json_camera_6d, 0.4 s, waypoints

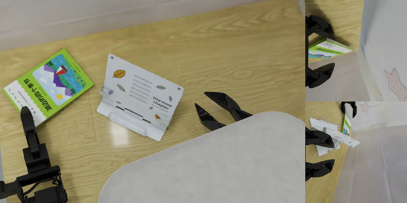R 129 -2 789, -74 -61 30, 66 -73 16, 35. L -344 37 843, -39 -79 47, 17 -56 -81, 74. Camera 885, 0 -21 -98
{"right": {"position": [0.129, -0.002, 0.789], "rotation": [-0.122, -0.311, -0.943, 0.663, -0.732, 0.155], "gripper": 0.035}, "left": {"position": [-0.344, 0.037, 0.843], "rotation": [-0.905, 0.233, -0.356, 0.173, -0.563, -0.808], "gripper": 0.074}}

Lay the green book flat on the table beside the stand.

{"right": {"position": [0.129, -0.002, 0.789], "rotation": [-0.124, -0.311, -0.942, 0.662, -0.733, 0.155], "gripper": 0.036}, "left": {"position": [-0.345, 0.034, 0.844], "rotation": [-0.823, 0.009, -0.568, 0.464, -0.565, -0.682], "gripper": 0.075}}
